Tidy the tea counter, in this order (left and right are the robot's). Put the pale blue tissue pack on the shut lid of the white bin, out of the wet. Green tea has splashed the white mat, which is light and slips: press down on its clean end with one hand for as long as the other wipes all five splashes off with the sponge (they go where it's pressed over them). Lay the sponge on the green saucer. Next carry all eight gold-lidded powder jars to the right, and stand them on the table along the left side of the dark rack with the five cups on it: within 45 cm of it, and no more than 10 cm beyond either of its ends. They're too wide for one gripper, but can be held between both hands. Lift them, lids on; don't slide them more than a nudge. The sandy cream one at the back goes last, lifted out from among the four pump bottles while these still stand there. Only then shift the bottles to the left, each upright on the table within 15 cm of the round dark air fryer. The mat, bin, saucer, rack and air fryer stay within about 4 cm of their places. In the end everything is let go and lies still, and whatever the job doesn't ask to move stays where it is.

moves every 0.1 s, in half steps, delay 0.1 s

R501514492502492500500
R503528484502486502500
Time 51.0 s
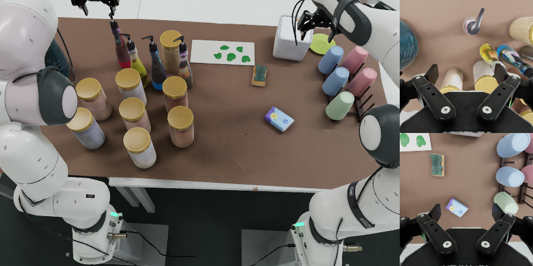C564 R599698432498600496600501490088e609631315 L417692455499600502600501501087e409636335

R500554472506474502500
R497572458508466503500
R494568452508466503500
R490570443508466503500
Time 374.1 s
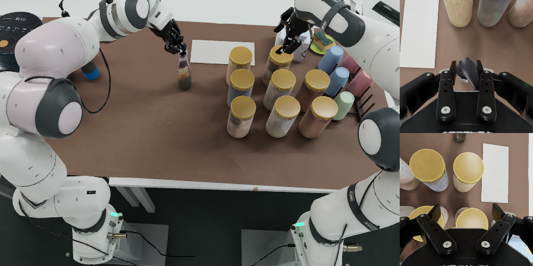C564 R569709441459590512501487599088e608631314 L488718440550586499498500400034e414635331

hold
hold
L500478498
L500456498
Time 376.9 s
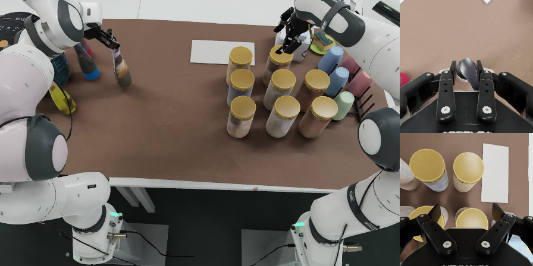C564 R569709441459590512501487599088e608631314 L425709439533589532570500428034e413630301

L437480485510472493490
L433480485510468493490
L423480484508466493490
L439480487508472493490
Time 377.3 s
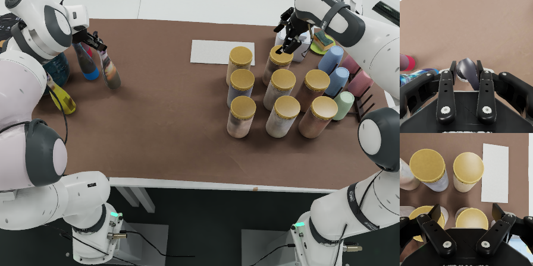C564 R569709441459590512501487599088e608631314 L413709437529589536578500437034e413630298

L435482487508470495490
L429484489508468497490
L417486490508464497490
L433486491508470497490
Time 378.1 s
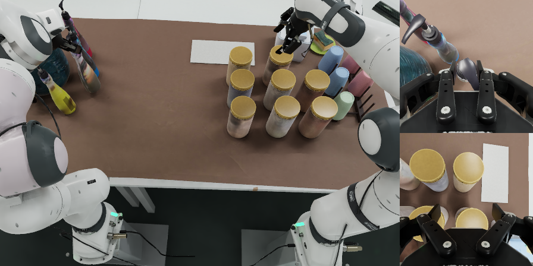C564 R569709441459590512501487599088e608631314 L390711434520588544592499461034e414630295

L446518502506476500490
L470512504506484500490
L487504509506488500490
L495500512506492500490
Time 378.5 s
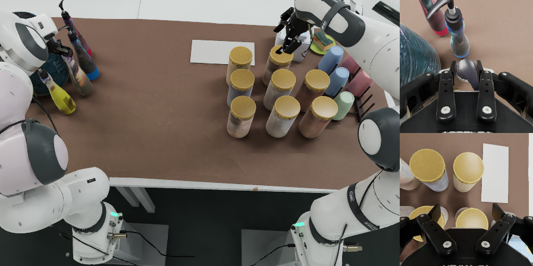C564 R569709441459590512501487599088e608631314 L383714433515588546595500469034e414630295

L497498514506492498490
L497502514506494498490
L497504516506494498490
L499506516506494498490
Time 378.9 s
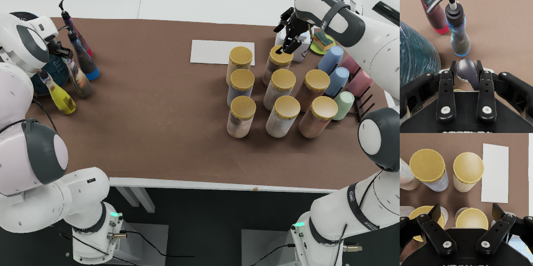C564 R569709441459590512501487599088e608631314 L382716433514588545595500470034e414630295

L499506516508494499490
L501502516508494499490
L503498518508496497490
L505496516508496497538
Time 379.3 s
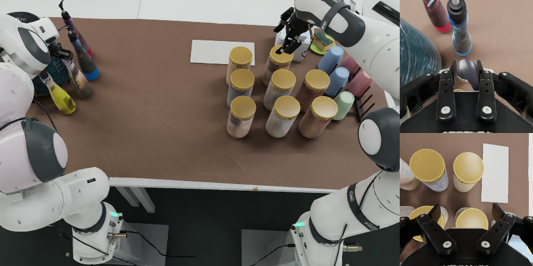C564 R569709441459590512501487599088e608631314 L381718433514588545596500471034e413630296

L505496516506496498538
L505496516506496498538
L507498514506496496528
L509500509504498496515
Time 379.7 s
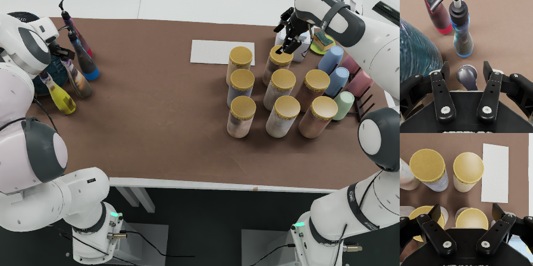C564 R569709441459590512501487599088e608631314 L381717434513587547596501472062e413630296

L506504506502498496500
L502506504
L500508502
L500508500
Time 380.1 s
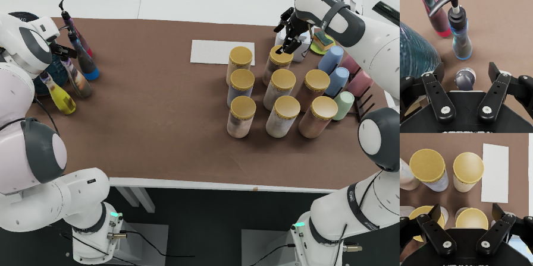C564 R569709441459590512501487599088e608631314 L382716435513587548596500472072e413630296

L500506500
hold
hold
hold
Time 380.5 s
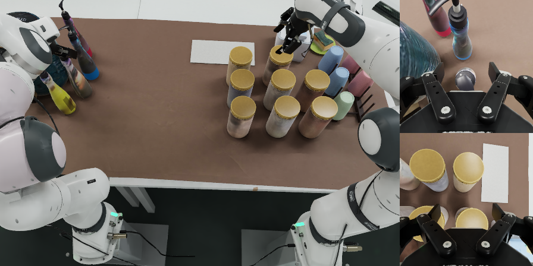C564 R569709441459590512501487599088e608631314 L382717435514587548596500473072e413630296

L497486490
L495472482
L492446471
L493420458
L492396452
L490384449
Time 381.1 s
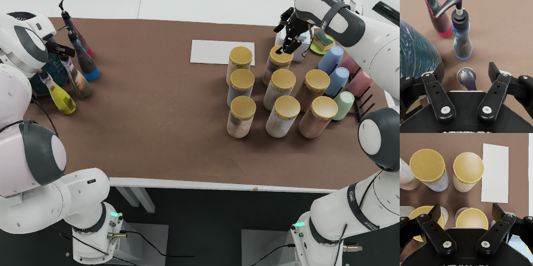C564 R569709441459590512501487599088e608631314 L381712433515586549596499473072e413630294

L488398453
L487416459496500504500
L488450469494500504500
L488474477494500506500
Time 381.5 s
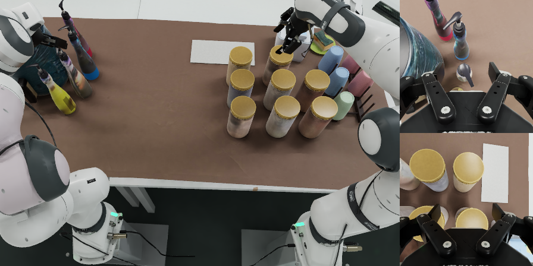C564 R569709441459590512501487599088e608631314 L381698429516585550596498472072e416632287

L489488481494500506500
L491492481494500506500
L491492481494500506500
L491492481494500506500
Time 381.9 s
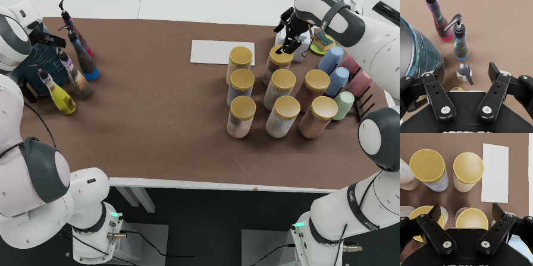C564 R569709441459590512501487599088e608631314 L381697429516585550596498472072e416632286

L493490482494498504500
L495490486
L499494492
hold
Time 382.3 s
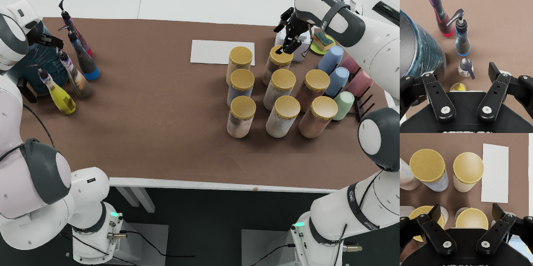C564 R569709441459590512501487599088e608631314 L380696427514586548596499473072e417632285

hold
L502504502
L500504502
L498504500
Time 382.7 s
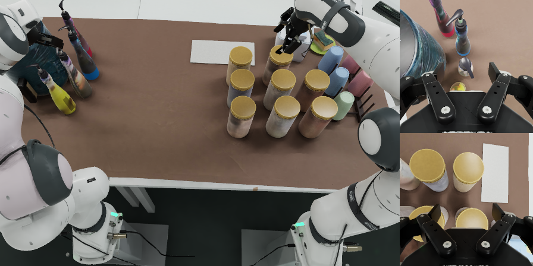C564 R569709441459590512501487599088e608631314 L380695427514586548596500473072e417632285

L498504500
hold
hold
hold
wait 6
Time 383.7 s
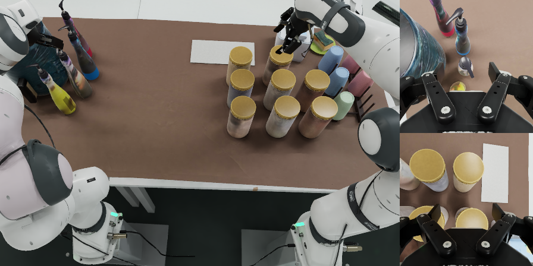C564 R569709441459590512501487599088e608631314 L380696426514587548596499473072e417632285

hold
hold
hold
hold
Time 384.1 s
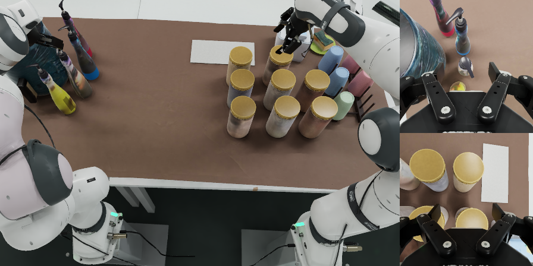C564 R569709441459590512501487599088e608631314 L380696426514587548596499473072e417632285

hold
hold
hold
hold
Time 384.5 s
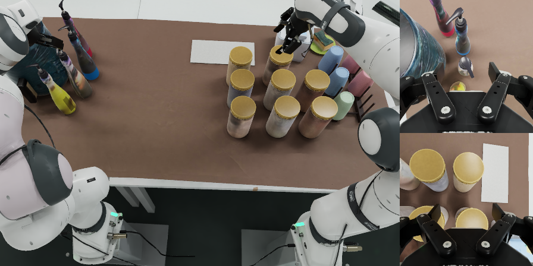C564 R569709441459590512501487599088e608631314 L380696426514587548596499473072e417632285

done
